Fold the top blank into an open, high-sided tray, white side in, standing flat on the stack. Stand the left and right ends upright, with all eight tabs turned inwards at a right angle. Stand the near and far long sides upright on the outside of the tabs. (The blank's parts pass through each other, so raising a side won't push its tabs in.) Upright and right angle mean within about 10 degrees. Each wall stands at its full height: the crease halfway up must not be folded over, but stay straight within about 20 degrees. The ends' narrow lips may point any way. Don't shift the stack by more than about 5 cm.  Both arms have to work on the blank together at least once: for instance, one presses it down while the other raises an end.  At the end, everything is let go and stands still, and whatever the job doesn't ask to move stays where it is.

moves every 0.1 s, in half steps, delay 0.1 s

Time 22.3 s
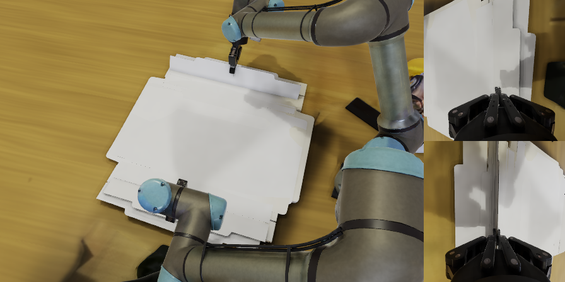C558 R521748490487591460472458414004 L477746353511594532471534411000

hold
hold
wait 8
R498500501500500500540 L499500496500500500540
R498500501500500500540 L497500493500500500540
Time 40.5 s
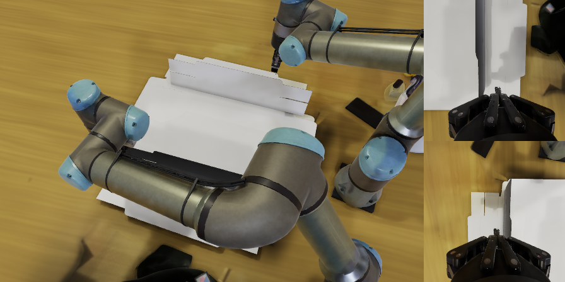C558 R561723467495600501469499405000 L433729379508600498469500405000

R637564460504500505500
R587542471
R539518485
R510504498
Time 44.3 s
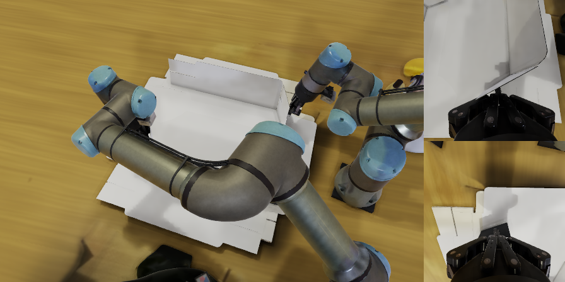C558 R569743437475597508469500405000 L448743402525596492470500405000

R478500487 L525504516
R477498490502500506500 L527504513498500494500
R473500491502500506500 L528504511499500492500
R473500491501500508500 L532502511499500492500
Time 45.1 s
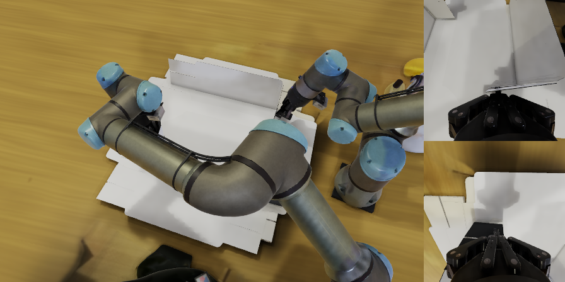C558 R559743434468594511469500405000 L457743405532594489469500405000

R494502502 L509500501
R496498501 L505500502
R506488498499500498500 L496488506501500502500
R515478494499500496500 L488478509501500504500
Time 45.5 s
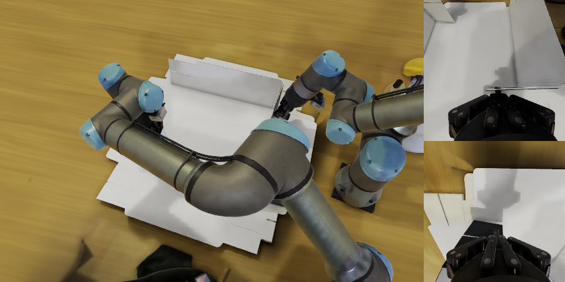C558 R558743434468594511469500405000 L458743405533594489469500405000

R521444492496500489500 L480444510504500511500
R521418494494500483500 L478418511506500517500
R516392498493500481500 L481394507506500521500
R515390501495500481500 L486392503506500521500
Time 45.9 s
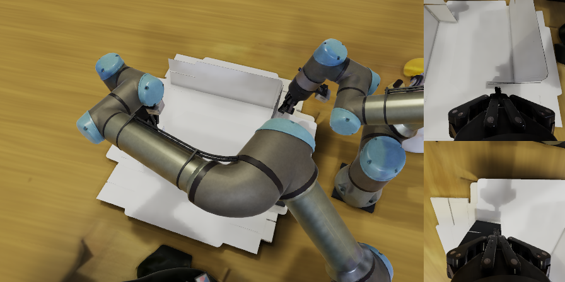C558 R561733433475596508469500405000 L455733406526596492469500405000

R510392503495500481500 L491390499505500519500
R506394504495500482500 L495392498506500517500
R501432502496500491500 L502434499504502509500
R501470502 L503470501
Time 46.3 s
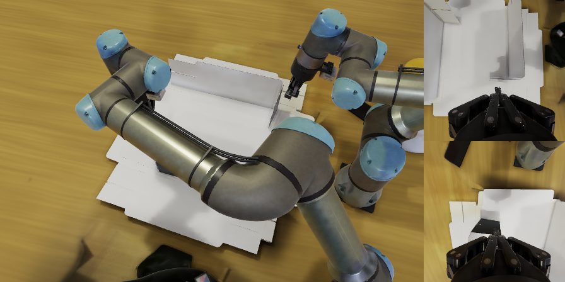C558 R563714433486599505469500405000 L453714406515599495470500405000

L503500503
hold
hold
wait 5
L504498499
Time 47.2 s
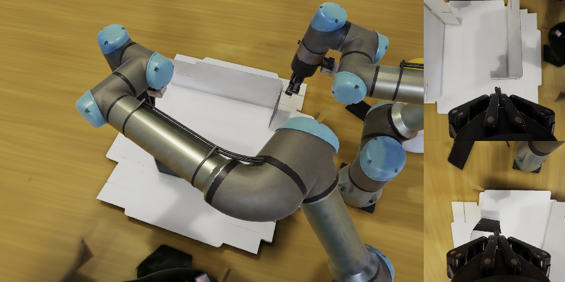C558 R563712433487599504469500405000 L453712406514599496469500405000

L516492496501500502500
L536484488
L556472478500500504500
L576468469500500506500
L592466460501500508500
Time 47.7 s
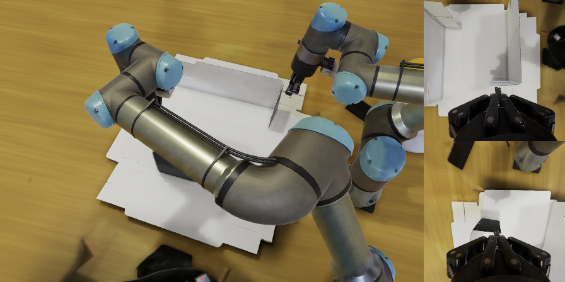C558 R563712433487599504469500405000 L460709403512599496469500405000

L609468449501500508500
L622472438501500508500
L633478427504500509500
L642490417504500509500
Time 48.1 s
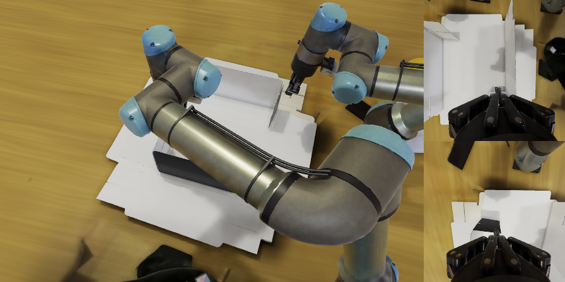C558 R563712433487599504469500405000 L480704394507600496469499405000

L647500409504500509500
L648514400502500510500
L646526394504500509500
L640538392504500509500
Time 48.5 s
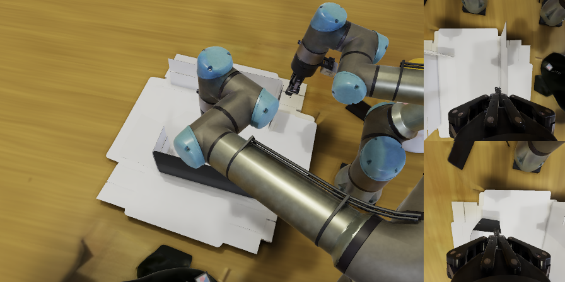C558 R563712433487599504469500405000 L506705377501600498468499405000

L632548393504498509500
L622558395503498507500
L610562402503500507500
L596562411504500505500
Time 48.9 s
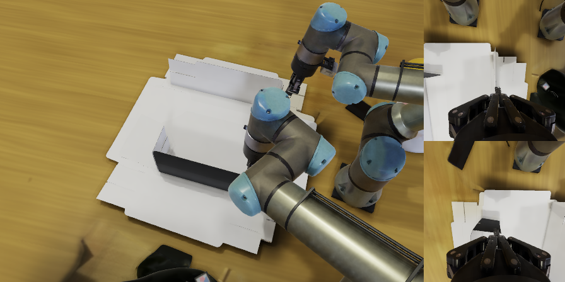C558 R563712433487599504469500405000 L530714358496600500469499405000

L582558423504500505500
L565552436504498505500
L548540452
L527526470
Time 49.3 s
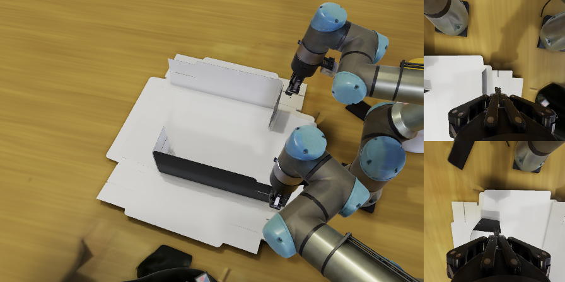C558 R563712433487599504469500405000 L544724345493600502469500405000

L512512487
L503504497
hold
hold
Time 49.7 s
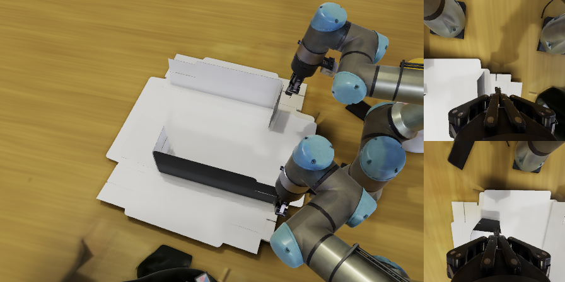C558 R563712433487599504469500405000 L547726342492600503469500405000

hold
R497498503
R481488512
R457472523499500498500
R433458537499500496500
R412452549497500493500
R391452562499500492500
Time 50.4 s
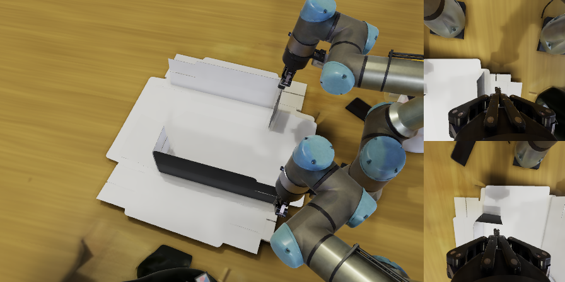C558 R557708437488599504469500405000 L547726342492600503469500405000

R372458573499500492500
R359468585499500492500
R348482595496500491500
R340498603496500491500
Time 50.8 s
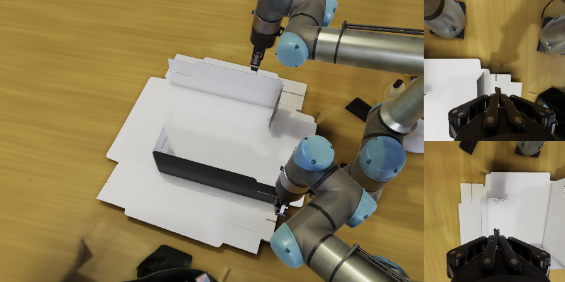C558 R535700449493600503469500405000 L547726342492600503469500405000

R340520607498500490500
R342540606498500490500
R350558605498500490500
R360574604496500491500
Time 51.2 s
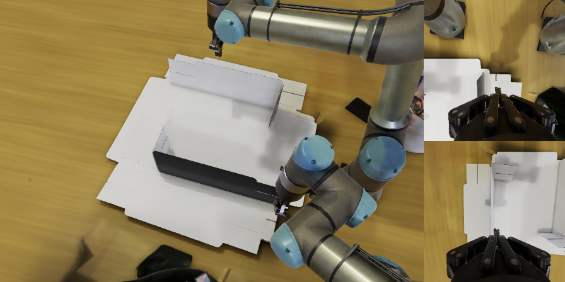C558 R506703468499600501469501405000 L547726342492600503469500405000

R375588598496500491500
R391596589496500491500
R410596578497500493500
R427590567498500494500
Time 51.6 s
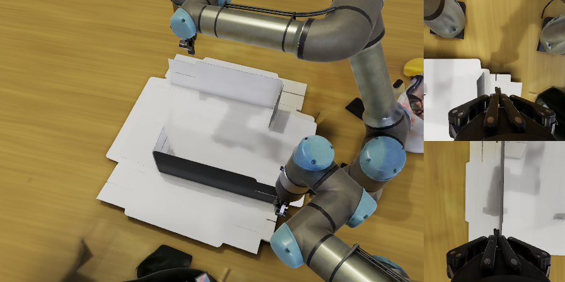C558 R482717486504600499469500405000 L547726342492600503469500405000

R445580551498500494500
R461564537
R479540523
R492518512
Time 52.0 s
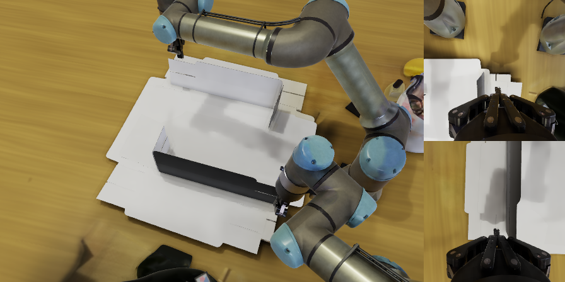C558 R471732496508600497469500405000 L547726342492600503469500405000

R497502503
hold
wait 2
L501512502
L501524504
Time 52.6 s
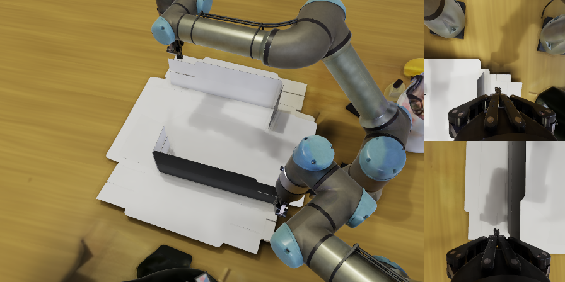C558 R470734497508600497469500405000 L547726342492600503469500405000

L501534504501500502500
L503534503
L503526503
R499510498499500498500 L503526503
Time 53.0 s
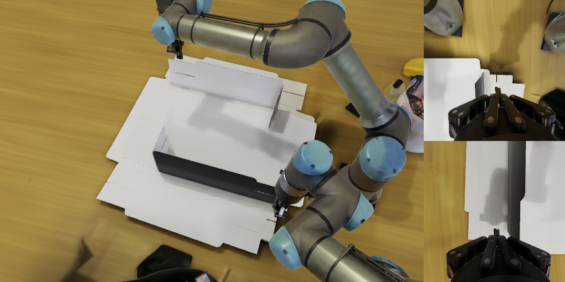C558 R470734497508600497469500405000 L547731342491600503470500405000

R499520496 L501528504
R497530493 L503534503499502503500
R497530493499500498500 L504534505
R500524494 L503526503
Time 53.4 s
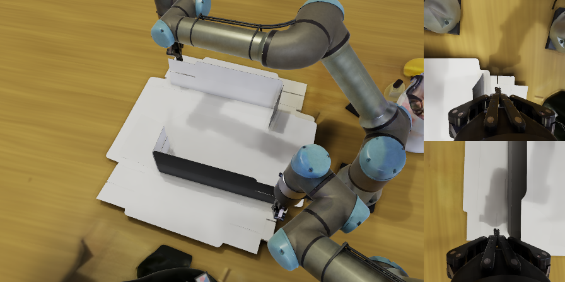C558 R470737496509600497469500405000 L547737343491600503469500405000

R498522490499500496500 L502522510501500502500
R497522482 L504520516
R496526478499500496500 L506524521501500504500
R496518474498500494500 L506518526
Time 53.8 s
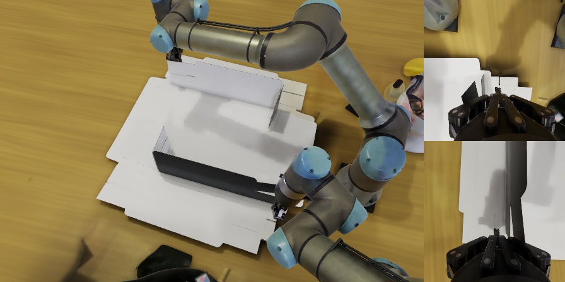C558 R469742494511599496469500405000 L548741345489599503469500405000

R493506471 L507510529502500506500
R493504466498500494500 L507504534
R496504467498500494500 L507502536502500506500
R497498480 L503500525
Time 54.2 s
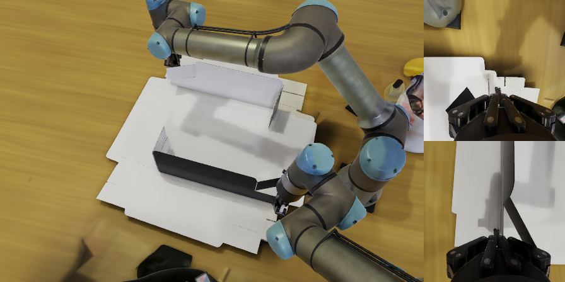C558 R468744489514599495469500405000 L549743350487599504469500405000

R496500478 L503500525502500506500
R497500475499500496500 L502498527
R495500465498500494500 L504498537502500506500
R497494469 L503498531502500506500
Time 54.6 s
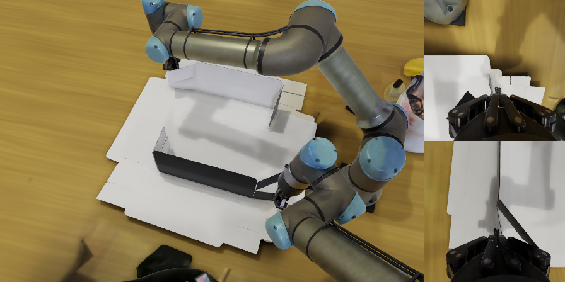C558 R468744484516598494469500405000 L549743355484599505469500405000

R497500469498500494500 L503500531502500506500
R500500468 L502500532502500506500
R498496467498500494500 L499498537502500506500
R502502467 L500498534502502506500
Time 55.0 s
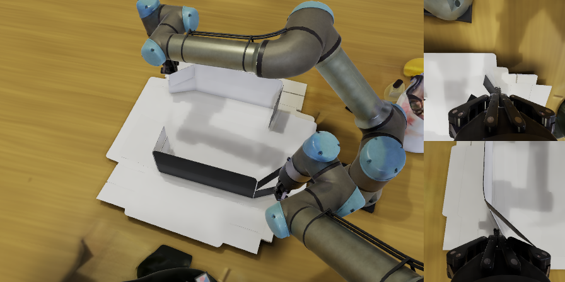C558 R467744479520598493469500405000 L550743360481598506470500405000

R503496469498500494500 L497498536502502506500
R507498467498500494500 L496500534502500506500
R507496467498500494500 L492500535502500506500
R506496470499500496500 L494500530502500506500
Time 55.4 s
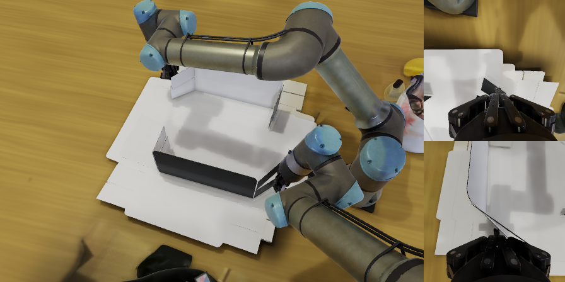C558 R468744473523597492469500405000 L549743366477597507469500405000

R508496471499500496500 L491500531502500506500
R512496470498500494500 L490500530502500506500
R513496467498500494500 L487498533502500506500
R510496475 L490498525
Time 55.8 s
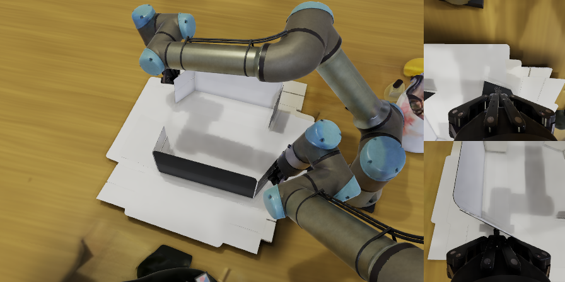C558 R469744468526596492469500405000 L548743370474596508470500405000

R513496478498500494500 L489498526502500506500
R517496478497500493500 L484500525501500508500
R518496476497500493500 L482500526501500508500
R519498478499500496500 L481500522502500506500
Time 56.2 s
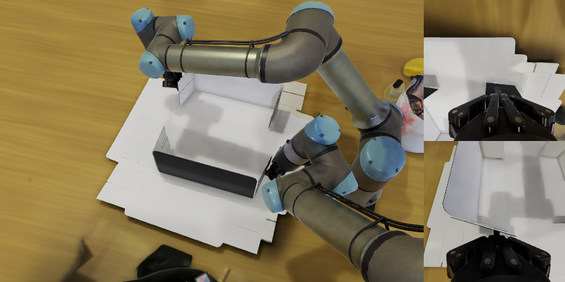C558 R472744463530595490469500405000 L545743375470595509470500405000

R521498481499500496500 L479500519502502506500
R518496486 L482500514
R514496492 L484500508
R507496497 L493498505
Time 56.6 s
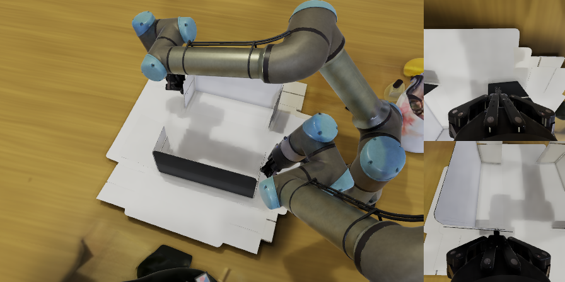C558 R475744461533594489469500405000 L542743378468594510469499405000

R502496499 L495500504
R493486503 L509488501501500497500
R484476504501500504500 L516478498500500496500
R477444507504500511500 L526444496499500492500
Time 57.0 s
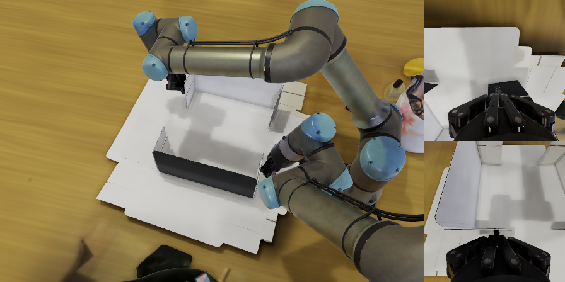C558 R475742461532594490469500405000 L542742378468594510469500405000

R479422506505500518500 L529420497496500491500
R480392510507500523531 L533398496498500488531
R485388512507500523531 L535396495497500486531
R493386516508500521540 L535394495497500486540
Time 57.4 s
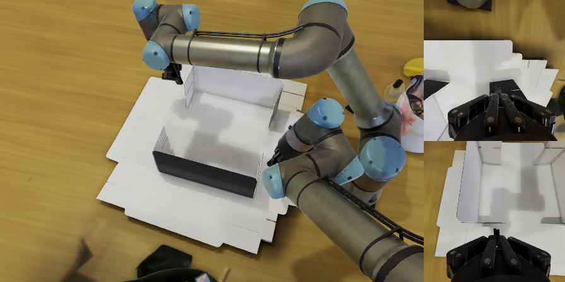C558 R471729462523597493469500405006 L547728377474596508469499405007

R498386516505500518540 L531394497496500489540
R501424513504500509540 L521432498498500494540
R502464506500502504540 L511468500501500497540
R503498501500500500540 L503498501502500499539
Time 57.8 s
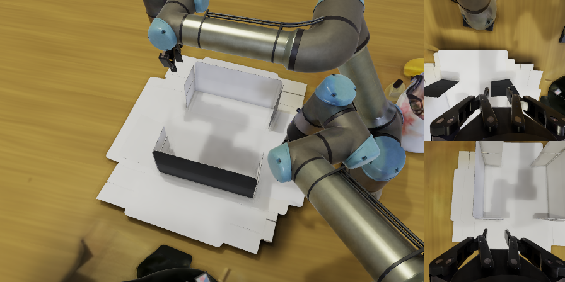C558 R471712464514599496469500405053 L551713376480598506469499405054

R500498500501500502529 L501500502502500499527
R501498502501500502517 L500500500500500500515
R503498501500500500506
hold
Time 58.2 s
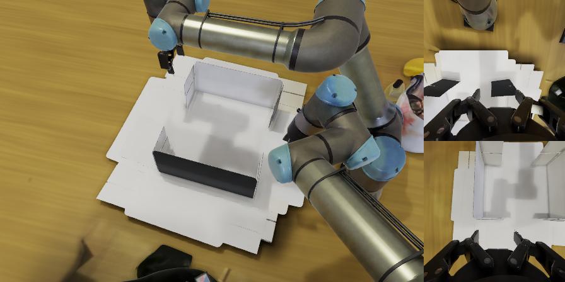C558 R471712464513599496469500405088 L551713376480598507469500405087

hold
hold
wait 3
R511490562500500506500
R552466701502500516500
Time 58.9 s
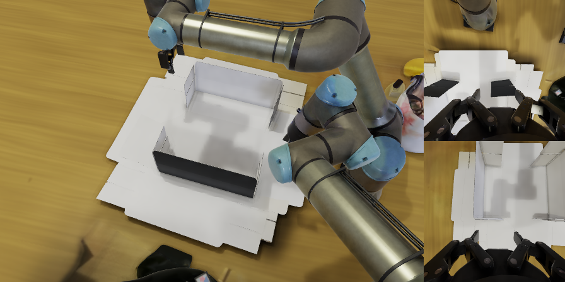C558 R471712464514599496469500405088 L551713376480598506469500405087

R606442824508502525500
R589458742507502519500
R577470661507500512500
R531488557
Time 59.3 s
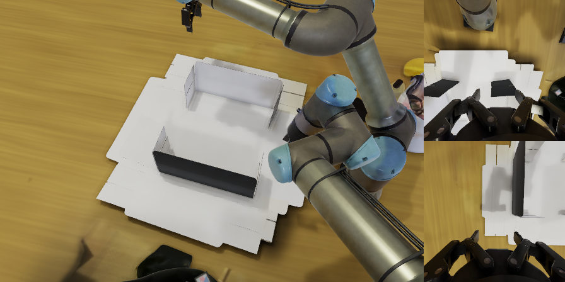C558 R485705507502600499469500405088 L551713376480598506469500405087

R524486546
hold
hold
R497498497
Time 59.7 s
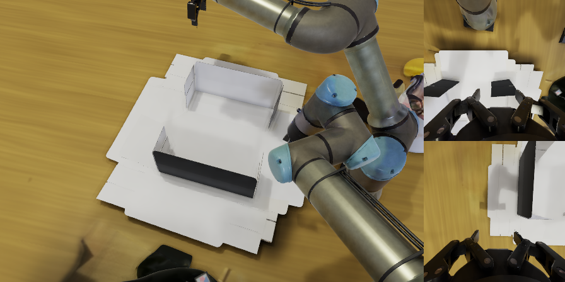C558 R489703514500600500469500405088 L551713376480598506469500405087

R497498497
R497498499
hold
hold
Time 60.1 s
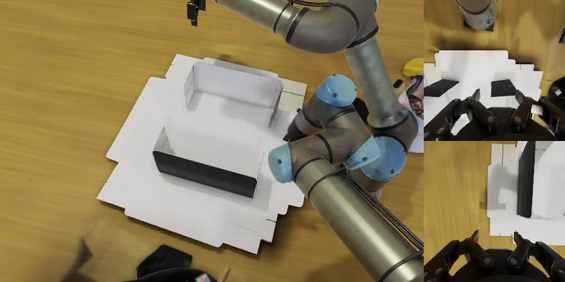C558 R489703514500600500469500405088 L551713376480598506469500405087

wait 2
L501502502500502500500
L502510506498510501500
L506520510496520501500
L511532513493530503500
L516540513491538505500
L521548515490546506500
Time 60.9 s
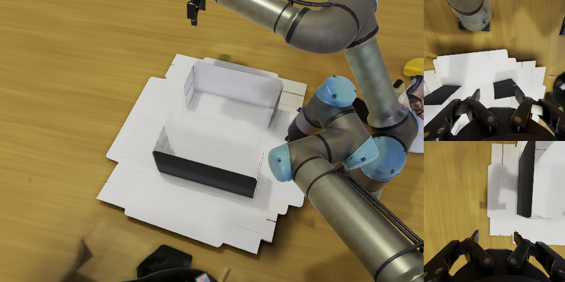C558 R489703514500600500469500405088 L553716378480598507457497410087

L524556517488554507500
L526560518486558508500
L530566516485564510500
L534568515485566510500
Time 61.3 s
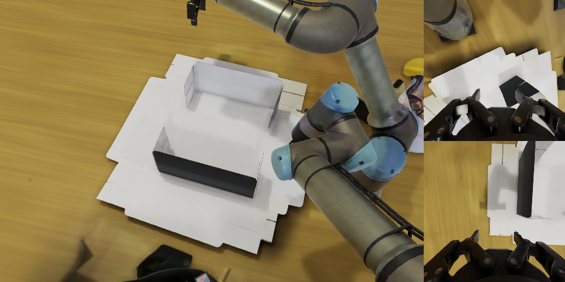C558 R489703514500600500469500405088 L557725381477597507430489430087

L535570512482568509500
L536570510482568509500
L537568507482568509500
L538566505484566508500
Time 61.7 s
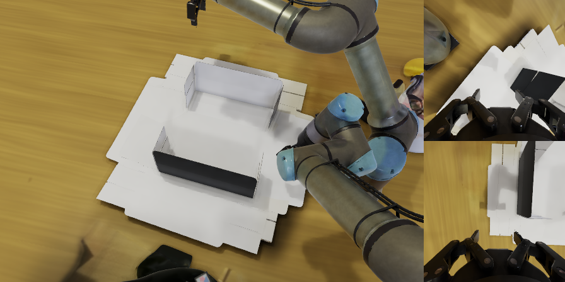C558 R489703514500600500469500405088 L562736384475596507410479461087

L535562502484562508500
L532558498484556508500
L529552497486550508500
L526546496488544507500
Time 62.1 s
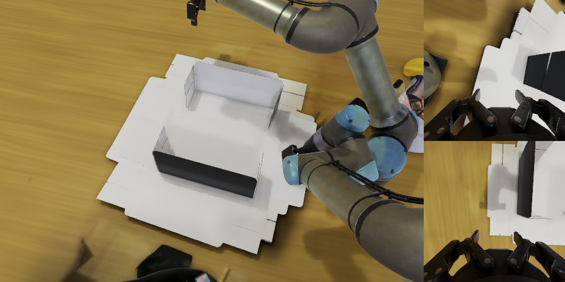C558 R489703514500600500469500405088 L569747385472596509404472501087

L521538494490536506500
L517528494493528505500
L509518496494516502500
L505510496498508501500
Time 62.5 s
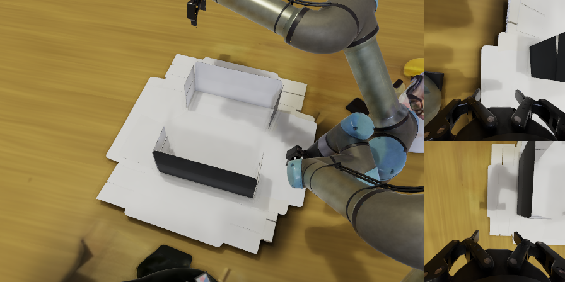C558 R489703514500600500469500405088 L573753385471595509408469526087

L501504497
hold
hold
hold
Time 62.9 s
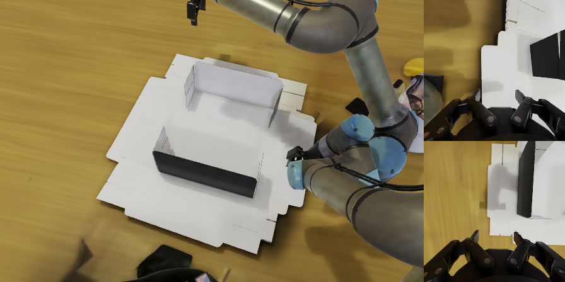C558 R489703514500600500469500405088 L573754384471595510410469529087

L501502497
L502504499
L502506499
L502506499
L502508499
L504508499
L504508499
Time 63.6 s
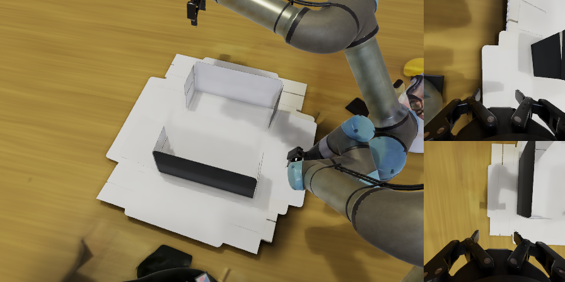C558 R489703514500600500469500405088 L574755384471595510410469529087

L503506497
L501506497
L499506498
L500508500
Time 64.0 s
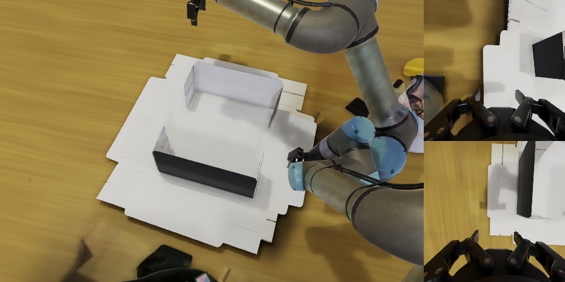C558 R489703514500600500469500405088 L574756384471595510410469529087

L500508500
L500510500
L499508498
L497508499
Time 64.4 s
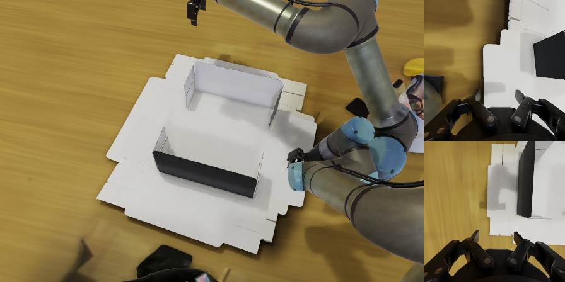C558 R489703514500600500469500405088 L574757384471595510410469529087

L497508499
L498508501
L497508499
L497508499
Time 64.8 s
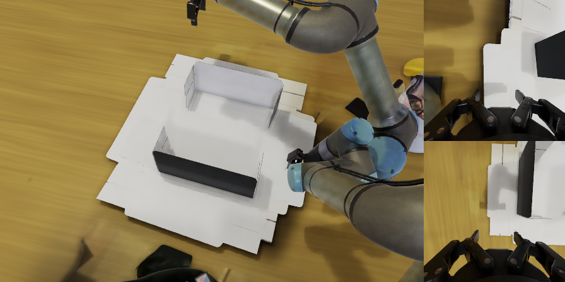C558 R489703514500600500469500405088 L574758384471595510410469529087

L497506499
L497506499
L497506499
L497508499
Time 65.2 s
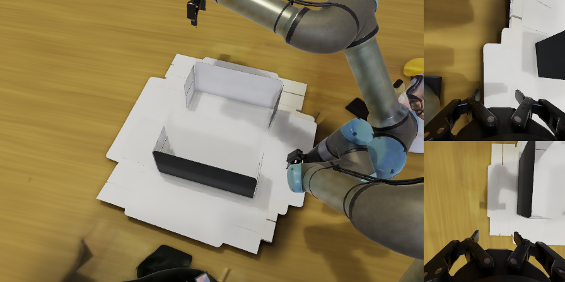C558 R489703514500600500469500405088 L574758384471595510410469529087

L498506501
L498506501
L496504501
L496504501
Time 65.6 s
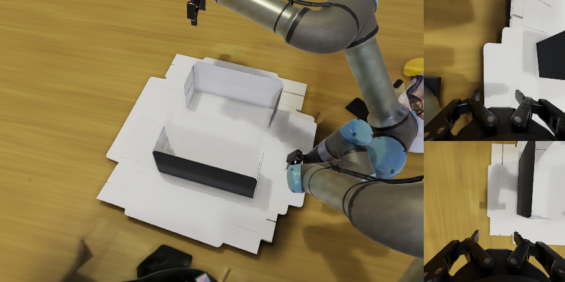C558 R489703514500600500469500405088 L574759384471595510410469530087

L496504501
L498504501
L498504501
L497504499
L497504499
hold
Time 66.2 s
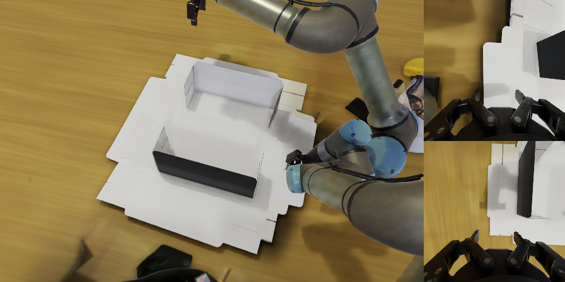C558 R489703514500600500469500405088 L574760384471595510410469529087

L500502500
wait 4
L494500502
L489502504
L483500506
L483500506
L485492506
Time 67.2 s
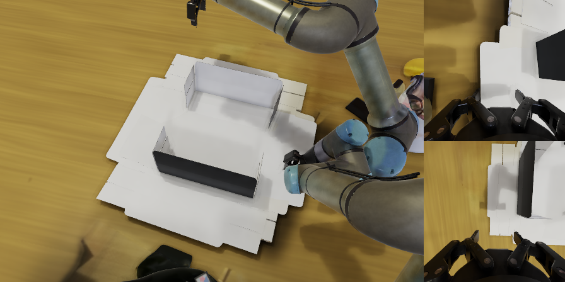C558 R489703514500600500469500405088 L572760385471595510410469529087

L487486505
L489478504
L488476507
L488474507
